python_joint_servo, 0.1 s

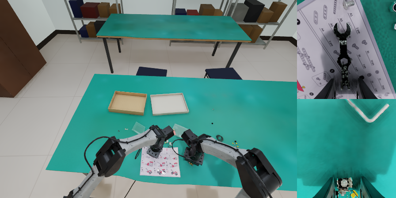R joints 31 102 58 -48 0 54, 244 -213 14, -3 -2 -100, -38 -92 3, 30. L joints -52 137 112 -66 0 -117, 280 0 16, -1 1 -100, 90 -43 -1, 26. Camera -46 25 883, 66 3 -75, 5 -100 0
right.servo_j([0.538, 1.782, 1.019, -0.844, 0.000, 0.935])
right.gripper.move(0.030)
left.servo_j([-0.908, 2.385, 1.953, -1.153, -0.001, -2.035])
left.gripper.move(0.026)

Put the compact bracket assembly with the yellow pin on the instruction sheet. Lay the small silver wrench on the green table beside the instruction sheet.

right.servo_j([0.537, 1.786, 1.020, -0.826, -0.003, 0.943])
right.gripper.move(0.009)
left.gripper.move(0.004)
